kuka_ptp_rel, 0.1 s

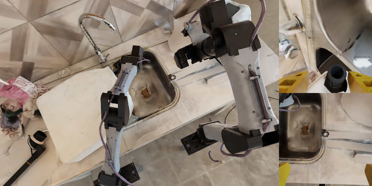R joints -12 77 97 -83 -6 -10, 277 -270 316, 47 2 -88, 0 -100 -2, 94. L joints -36 151 131 -56 -49 41, 518 15 56, 57 52 -64, -69 -12 -72, 45. Camera 5 -7 845, 38 -4 -92, -40 -91 -13

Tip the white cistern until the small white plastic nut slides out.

L: PTP_REL {A1 0.18, A2 0.19, A3 -0.08, A4 0.21, A5 -0.08, A6 0.00}
L: GRIP(46.1)
